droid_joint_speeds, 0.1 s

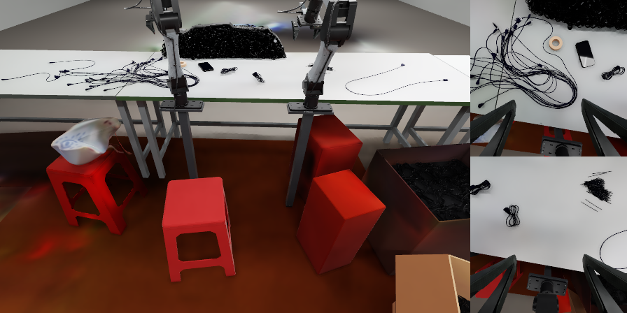R joints 7 67 82 -82 -2 -4, 232 -277 264, 39 7 -92, 19 -98 0, 98. L joints 25 82 93 -74 6 13, 300 429 269, 45 8 -89, 18 -98 0, 98. Camera -1057 -5 598, 76 4 -65, 5 -100 -1

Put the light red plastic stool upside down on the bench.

[1.15, -0.25, -0.75, 0.25, 0.20, 0.94, 0.00, 0.41, 0.47, -0.07, 0.66, -0.01, -0.02, 0.00]
